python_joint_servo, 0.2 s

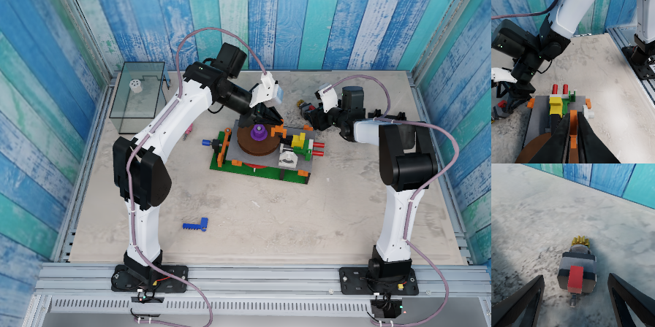R joints 7 122 72 14 -24 -16, 536 -172 59, 69 49 -54, 57 -82 -1, 62. L joints -29 114 114 -61 53 56, 339 -32 266, -13 -85 -52, -99 15 0, 6. Camera -177 29 949, 49 2 -87, 2 -100 -2
right.servo_j([0.118, 2.127, 1.258, 0.244, -0.415, -0.278])
right.gripper.move(0.062)
left.servo_j([-0.503, 1.997, 1.997, -1.065, 0.932, 0.984])
left.gripper.move(0.006)

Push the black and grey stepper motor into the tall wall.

right.servo_j([0.119, 2.150, 1.272, 0.255, -0.409, -0.278])
left.gripper.move(0.000)
